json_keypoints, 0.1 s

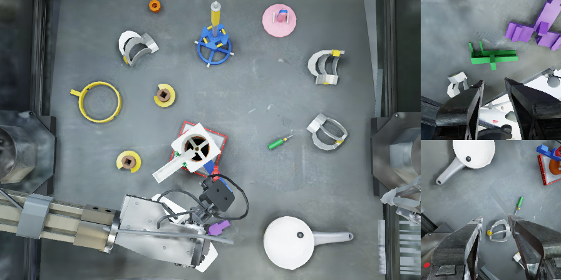R -78 -291 247, -18 42 -89, 58 78 25, 30. L -150 85 119, -12 23 -97, -71 -70 -7, 23. Camera -4 6 721, 6 0 -100, 0 -100 0
{"right": {"points": [-56.7, -340.7, 354.2, -92.7, -310.2, 241.1, -64.0, -271.4, 253.4]}, "left": {"points": [-135.4, 57.3, 235.2, -165.7, 69.7, 117.7, -135.0, 99.8, 120.9]}}

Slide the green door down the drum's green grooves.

{"right": {"points": [-56.7, -340.7, 354.0, -92.8, -310.4, 240.8, -63.8, -271.4, 253.1]}, "left": {"points": [-145.3, 69.0, 215.4, -174.7, 82.1, 97.8, -145.9, 114.6, 102.3]}}
